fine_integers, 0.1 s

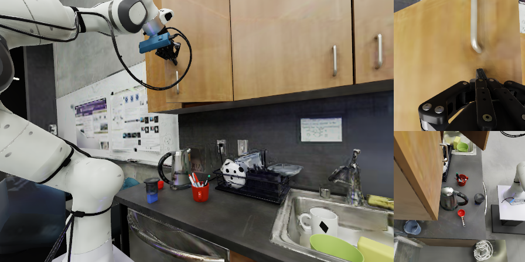R 384 -23 700, 85 21 -47, -26 97 -2, 0. Camera -184 -547 377, 81 59 -2, 59 -81 -4
38402,-2336,70047,-2796,20490,1363,0

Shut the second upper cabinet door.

44681,2088,69554,-1680,20599,992,0
